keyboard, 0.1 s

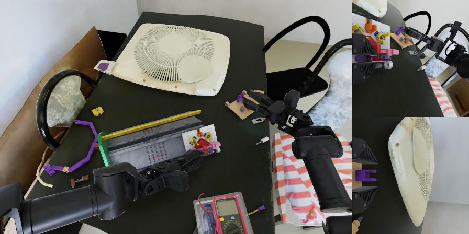R 324 680 590, -57 27 77, 80 -1 60, 41. L 86 679 304, 71 36 60, 24 68 -69, 11. Camera 750, 0 82 58, 100 0 0

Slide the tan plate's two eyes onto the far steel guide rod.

L> a3 s1 x11
